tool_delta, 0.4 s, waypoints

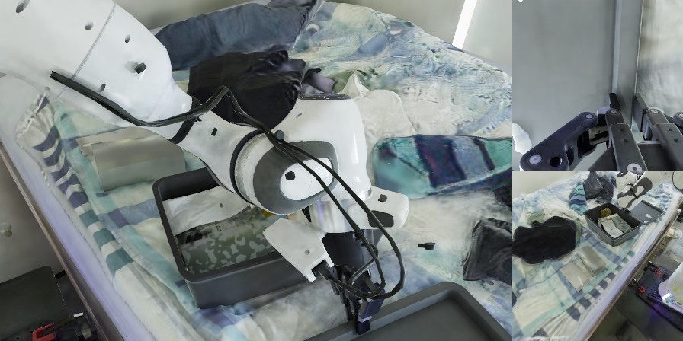R 154 606 385, 19 91 -36, -34 41 85, 18. Camera 672, 0 63 77, 100 0 0

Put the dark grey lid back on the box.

R500479464492500500482
